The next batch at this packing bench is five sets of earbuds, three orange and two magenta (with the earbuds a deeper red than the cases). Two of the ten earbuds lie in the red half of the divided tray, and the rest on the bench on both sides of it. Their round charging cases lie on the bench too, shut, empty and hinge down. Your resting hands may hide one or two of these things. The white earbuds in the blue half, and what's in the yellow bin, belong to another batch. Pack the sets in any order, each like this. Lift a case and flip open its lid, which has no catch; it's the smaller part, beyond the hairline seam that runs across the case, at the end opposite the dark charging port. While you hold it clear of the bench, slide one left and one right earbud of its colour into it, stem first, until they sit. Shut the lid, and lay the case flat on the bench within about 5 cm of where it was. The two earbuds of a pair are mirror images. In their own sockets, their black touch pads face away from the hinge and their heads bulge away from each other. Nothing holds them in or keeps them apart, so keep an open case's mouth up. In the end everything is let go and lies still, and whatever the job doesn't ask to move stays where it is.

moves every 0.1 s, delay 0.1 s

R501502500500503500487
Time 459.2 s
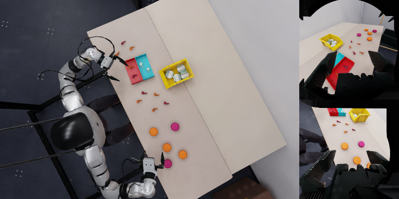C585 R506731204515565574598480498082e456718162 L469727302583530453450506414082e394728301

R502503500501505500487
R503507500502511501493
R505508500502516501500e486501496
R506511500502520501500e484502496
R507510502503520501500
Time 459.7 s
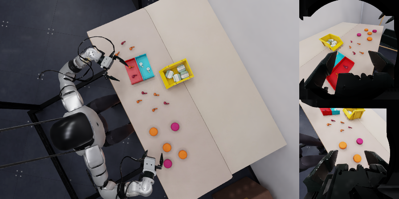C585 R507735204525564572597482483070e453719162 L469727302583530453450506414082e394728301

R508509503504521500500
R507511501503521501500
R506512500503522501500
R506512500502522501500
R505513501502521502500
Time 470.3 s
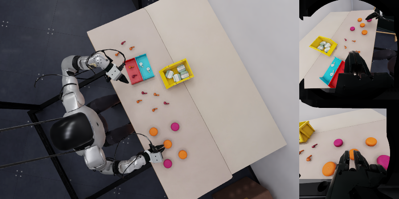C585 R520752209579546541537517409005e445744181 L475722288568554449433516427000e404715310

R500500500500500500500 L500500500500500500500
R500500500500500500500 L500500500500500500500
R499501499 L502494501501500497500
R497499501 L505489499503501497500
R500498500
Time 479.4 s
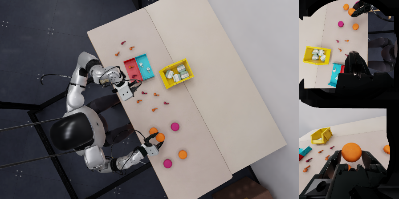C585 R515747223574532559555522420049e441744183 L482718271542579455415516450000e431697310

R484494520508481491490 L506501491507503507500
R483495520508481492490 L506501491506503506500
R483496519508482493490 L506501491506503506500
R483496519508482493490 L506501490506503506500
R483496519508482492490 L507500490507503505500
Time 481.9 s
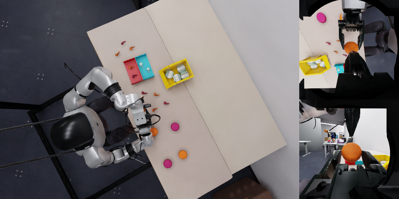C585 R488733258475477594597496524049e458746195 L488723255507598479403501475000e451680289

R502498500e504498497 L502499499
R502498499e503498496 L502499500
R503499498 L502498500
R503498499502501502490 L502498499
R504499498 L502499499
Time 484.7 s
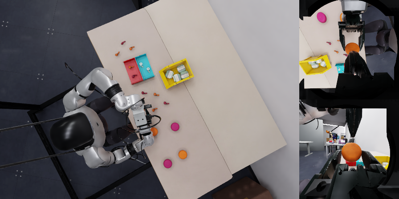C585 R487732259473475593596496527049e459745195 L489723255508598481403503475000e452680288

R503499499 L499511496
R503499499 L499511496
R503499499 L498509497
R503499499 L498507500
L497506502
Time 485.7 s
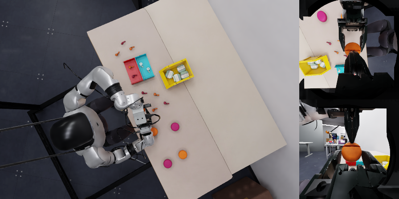C585 R488733258474475593596498526049e459745195 L489727256510597480404505474000e452683290

L495502508
L495504508
R500498500 L495504509
L496506507
L496507507
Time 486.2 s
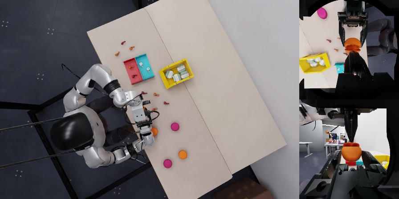C585 R488733258474475593597498526049e459745195 L488726260511598480404505473000e450682292

L496508505
L496510505
L496510503
R500498500 L496510502
L496503503
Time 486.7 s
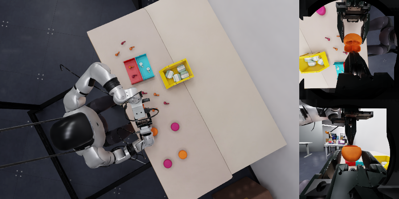C585 R488732258475475593597497526049e459745195 L488729262510598481404504473000e449683294

L496500506
L496497508
L496496510
L497498507
L498498502
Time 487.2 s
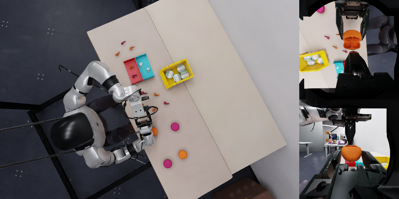C585 R488732258474474593597496526049e460745195 L486728264509598480404503473000e447683296

hold
hold
hold
hold
hold
hold
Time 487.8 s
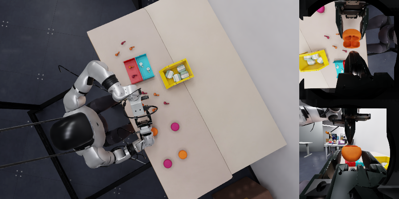C585 R488732258474474593597497526049e460745195 L486727265509598480404503473000e446683297

L500499501499498500500
L500497502499495499500
L498500508494490496500
L496503512490486493500
R500500499 L494506515488484491500
L493506513489485491500
R501498497500501500490 L494507511489484490540
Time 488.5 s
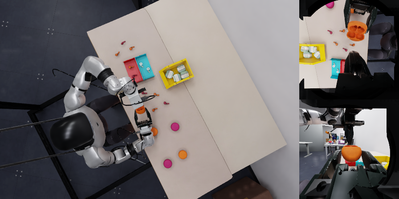C585 R488732258474475593597497526049e459745195 L485729271522594474412507454000e440688303

R501497496 L495508509489484490540
R502495494501502499490 L496509504490484489529
R503494492502503500490e500497489 L497510501491484489510
R504493491501503500490e500496487 L496512496491484489500
R502492491502503500490 L496513494492483489500e480516506
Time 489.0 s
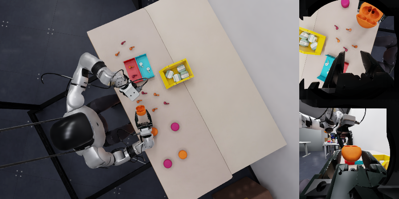C585 R489732256477476594597497523049e459745192 L483736276543585470429511430040e431700310

R502491491503503500490 L496514492493482490500e480511505
R503493490502503500490 L496516489492481491500
R504492489501503500490 L493523487491481494500
R504492489501503500490 L494521490493480494500
R504492489501503500490 L495521491494480496500
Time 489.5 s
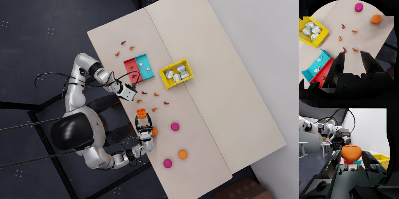C585 R490730252481476595598497519049e458744188 L482743275563575479455513412040e424708311

R505492490502504500490 L495521490494481497500
R505493490502504500490 L494522491494481498500
R504493490501503500490 L494521492495482499500
R504493491501503500490 L496519493496483499500
R503494492 L497518494496485500500
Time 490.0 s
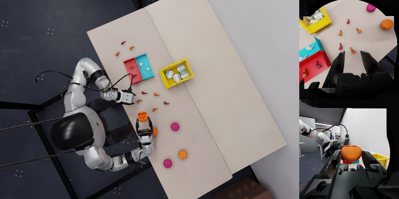C585 R492728248485475596599498515049e457743186 L481752272571570493484507402040e423719309

R503495494 L497512495497491501500
R502496495 L498510496498492501500
R502496496 L498511496498492501500
R501497496501501499490 L498511495498493502500
R501497497 L498510497498494502500
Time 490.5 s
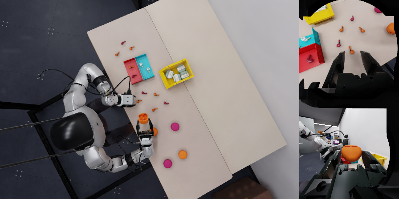C585 R493727246486475596599498513049e457743184 L482757270572570502500503400040e425727305

R501497497 L498509496498495502500
R501497498 L498509496497495501500
R501497498 L497509496498496501500
R501497498 L497509497498496501500
R501497498 L497507496498497501500
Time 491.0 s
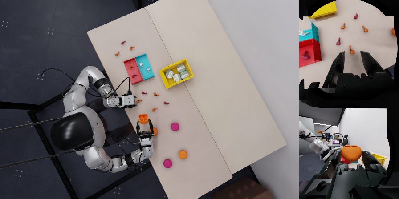C585 R493727245487475596599498513049e457742184 L483760270571570507508501400040e425731303

R500497498 L497506496498498501500
L496504496
L496503496
L496502496
L496502496
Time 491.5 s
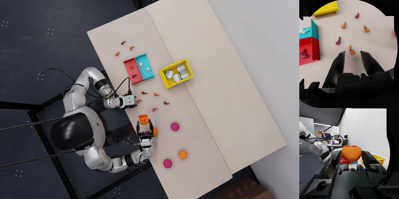C585 R493726245487474596599497513049e457742184 L483761270571570509512501401040e425732302

L495503496
L495503496
L495502496
L496502496
L496502495
L496502495
L496502496
L496502495
L496502495
L496502495
L496502495
L496502495
L496502495
L496502495
L496502496
L497501497
L498501498
L498500498
L499500499
L499500499
hold
L500502499500499501490
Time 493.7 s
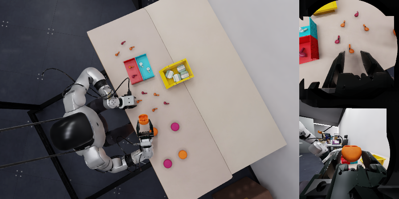C585 R493726245487474596599497513049e457742184 L482762270570571508511500401040e425733302

L500504500500499501490
L501506501500498501494
L502508502500497500500
L502506502
L502507501500498500500
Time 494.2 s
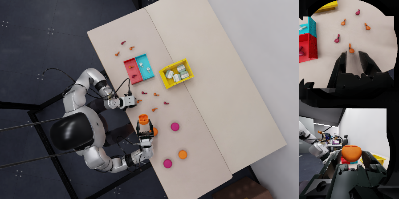C585 R493726245487474596599497513049e457742184 L482763270570571510514500401031e425734301

L502507501500498500500
L502507501
L501506501
L501506500
L501506500
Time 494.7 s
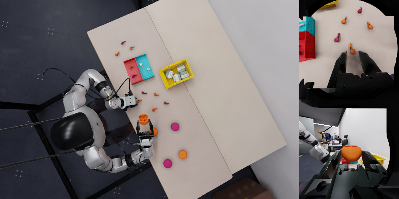C585 R493726245487474596599497513049e457742184 L483766270569571511516500401031e425735300

L501504500
L501503500
L501503499
L500503499
L500504500
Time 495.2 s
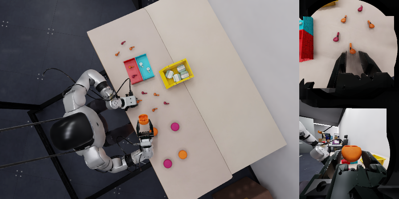C585 R493726245487474596599497513049e457742184 L484767270569571511516500401031e425735300

L500503500
L501503500
L500503499
L500503499
L500503500
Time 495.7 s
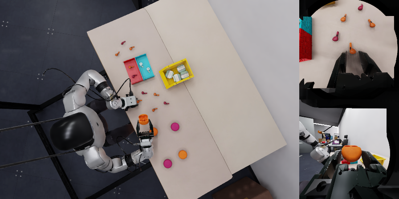C585 R493726245487474596599497513049e457742184 L484769270569571511516500401031e424736299

L501503500
L501503499
L500503499
L500503499
L500504500
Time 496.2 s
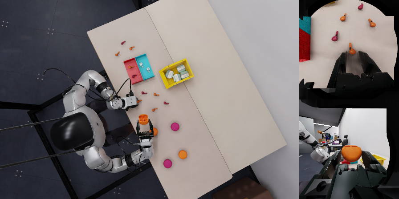C585 R493726245487474596599497513049e457742184 L484769270570571511516500401031e424736299

L500505500
L500500500
L500500500500500500500
hold
hold
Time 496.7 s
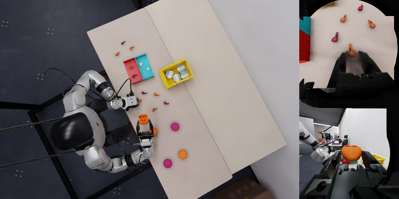C585 R493726245487474596599497513049e457742184 L485769270570570511516500401030e425736299

hold
L500500500500500500495
L499500500500500500495
L500500500500500500490
L500500500500500500490
L500500500500500500490
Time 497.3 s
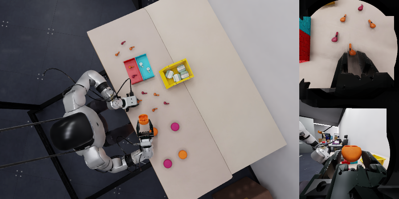C585 R493726245487474596599497513049e457742184 L485769270570570511516500401021e424736299

L500500500500500500491
L500500500500500500492
L500500500500500500493
L500500500500500500495
L500496500500500500505
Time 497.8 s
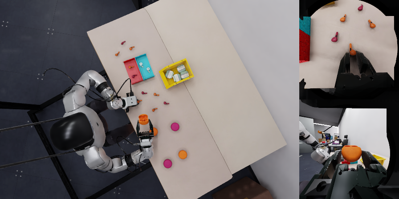C585 R493726245487474596599497513049e457742184 L485769270570570511516499401016e424736299

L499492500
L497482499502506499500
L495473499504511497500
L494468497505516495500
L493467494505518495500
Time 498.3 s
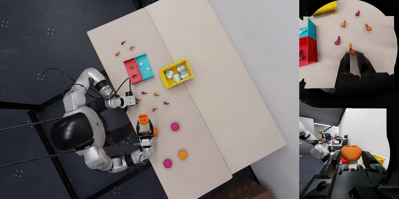C585 R493726245487474596599497513049e457742184 L484763271572568508508504400014e425732302

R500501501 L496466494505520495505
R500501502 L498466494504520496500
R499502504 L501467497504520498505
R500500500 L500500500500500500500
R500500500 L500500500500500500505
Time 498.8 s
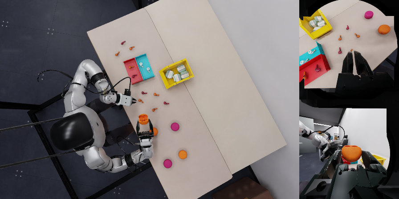C585 R493726245487474596599497513049e457742184 L483750269577564493482512402005e425721308

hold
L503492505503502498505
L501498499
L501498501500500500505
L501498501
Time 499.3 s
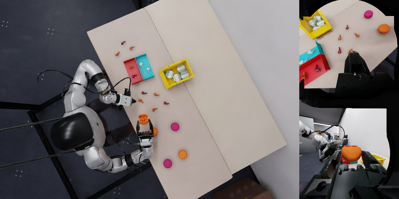C585 R493726245487475596599497513049e457742184 L483750269577564493482511402000e425721308

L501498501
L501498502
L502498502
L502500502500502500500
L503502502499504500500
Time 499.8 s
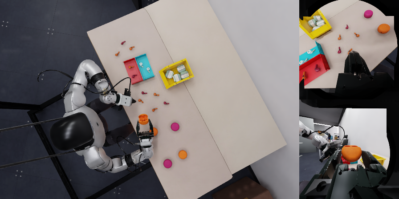C585 R493726245487474596599497513049e457742184 L482750269576564492481511402000e424721309

L504506505499509502500
L505509507499514503500
L506512509499517504500
L506512508498518504500
L506511508499516503540
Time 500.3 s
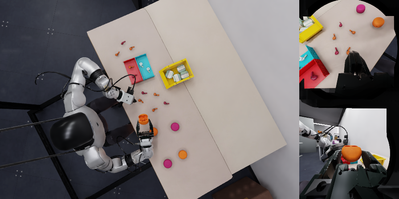C585 R493726245487474596599497513049e457742184 L483754269569568475461506408000e421718310

L506510508499514503540
L504507507500509502528
L505505507500507501509
L504504506500508501500
L505503506500506500500
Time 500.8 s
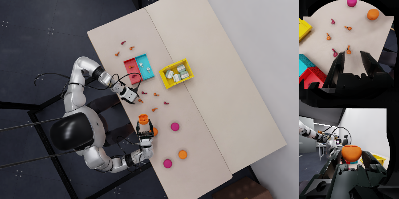C585 R493726245487474596599497513049e457742184 L484759270559570461444501417040e421717310

L505503506500506500500
L505503505499507500500
L505503505500506500500
L504502504500505500500
L504500503500504500500
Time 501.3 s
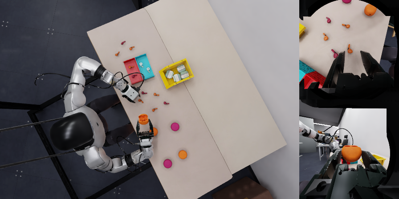C585 R493726245487474596599497513049e457742184 L484762271553571454436498423040e422716310

L504499503
L504498503
L504497503
L504497502
L504497502
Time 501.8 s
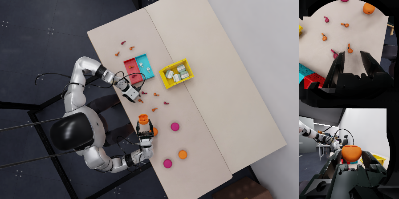C585 R493726245487474596599497513049e457742184 L484762272551571452433498425040e422716310

L504497502
L504497503
L504497503
L504497502
L504497502
L504497502
L504497502
L504496502
L504496502
L504497502
L503497502
L503497502
L503497502
L503497502
L503497502
L503497503
L503497502
L502498502
L501499501
hold
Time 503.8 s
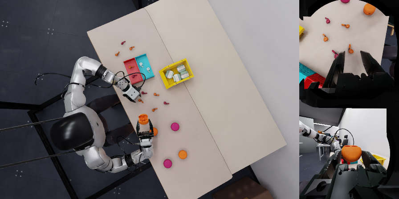C585 R493726245487474596599497513049e457742184 L485762272552571452433498425040e422716310

hold
L501501501500501500495
L502503501500502500495
L503506501500504500492
L503507500500505500495
L503507501501505500500
L503507500501504500500
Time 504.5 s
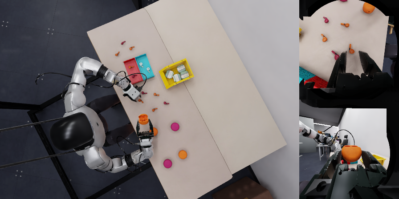C585 R493726245487474596599497513049e457742184 L485764272549571450430498428031e423717310

L503507499501503500500
L502507499
L502507500
L502507499
L500507499
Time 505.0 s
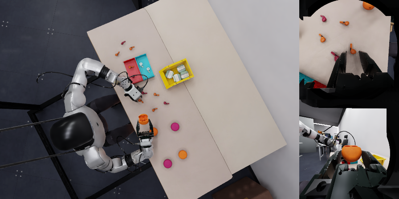C585 R493726245487474596599497513049e457742184 L487766272548571449428499431031e425718309

L500506499
L500504500
L500504499
L499503499
L499504499
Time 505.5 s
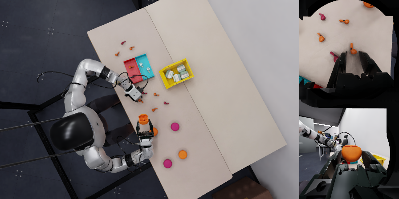C585 R493726245487474596599497513049e457742184 L487768272548571449428499431031e425719309

L499504500
L499504500
L499503499
L499504499
L500504499
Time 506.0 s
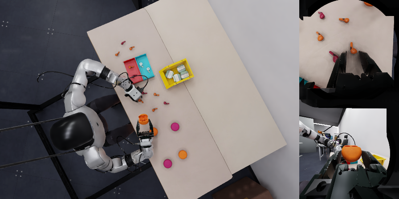C585 R493726245487474596599497513049e457742184 L487769272548571449428499431031e425720309

L500504499
L499504499
L500500500
L500500500500500500500
hold
